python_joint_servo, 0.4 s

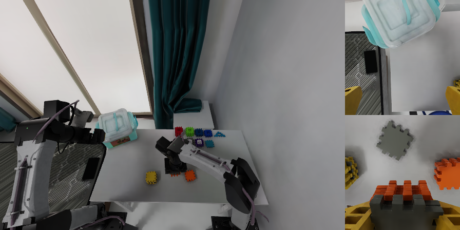R joints 52 108 87 -68 0 45, 217 -24 106, 1 3 -100, 13 -99 -3, 44. L joints 12 76 98 -84 6 12, 274 352 320, 49 0 -87, -2 -100 -2, 94. Camera -56 -26 840, 67 3 -75, 4 -100 -1
right.servo_j([0.911, 1.881, 1.521, -1.182, -0.007, 0.789])
right.gripper.move(0.044)
left.servo_j([0.204, 1.326, 1.718, -1.460, 0.101, 0.210])
left.gripper.move(0.094)

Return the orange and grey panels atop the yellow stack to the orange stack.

right.servo_j([0.789, 1.773, 1.252, -1.055, -0.005, 0.596])
right.gripper.move(0.040)
